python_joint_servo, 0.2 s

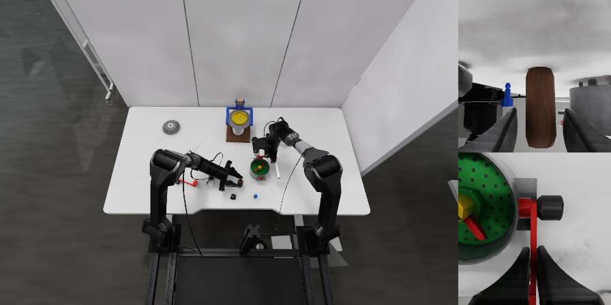R joints 25 119 -85 2 61 -73, 363 -129 69, -1 7 -100, 100 10 -1, 5. L joints -24 119 -50 -86 59 -27, 235 5 47, -19 -85 -49, 97 -23 1, 38. Camera -151 46 1043, 47 0 -88, 2 -100 1
right.servo_j([0.437, 2.075, -1.488, 0.029, 1.067, -1.269])
right.gripper.move(0.005)
left.servo_j([-0.420, 2.084, -0.876, -1.494, 1.030, -0.476])
left.gripper.move(0.038)

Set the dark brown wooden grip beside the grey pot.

right.gripper.move(0.000)
left.servo_j([-0.412, 2.079, -0.875, -1.486, 1.033, -0.480])
